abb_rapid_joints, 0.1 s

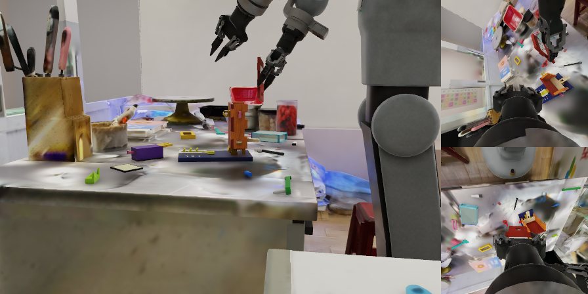R joints -110 -53 60 144 -15 -22 -38, 347 -133 194, 47 16 -87, 7 97 22, 87. L joints 109 69 -65 -126 -66 18 -13, 471 -43 283, 57 -50 -65, -63 25 -74, 22. Camera 256 1110 236, 17 -97 -18, -99 -17 0
T_ROB_R: MoveAbsJ [-110.1,-52.9,60.4,144.1,-14.9,-21.8,-37.9], vmax, fine, tool0;
T_ROB_R: g_MoveTo 86.8;
T_ROB_L: MoveAbsJ [109.4,68.5,-64.6,-125.8,-65.7,18.4,-13.3], vmax, fine, tool0;
T_ROB_L: g_MoveTo 22.4;

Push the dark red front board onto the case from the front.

T_ROB_R: MoveAbsJ [-118.0,-62.4,62.4,144.4,-18.4,-29.0,-39.2], vmax, fine, tool0;
T_ROB_R: g_MoveTo 46.0;
T_ROB_L: MoveAbsJ [108.0,69.4,-62.0,-125.8,-59.3,16.1,-11.1], vmax, fine, tool0;
T_ROB_L: g_MoveTo 22.2;
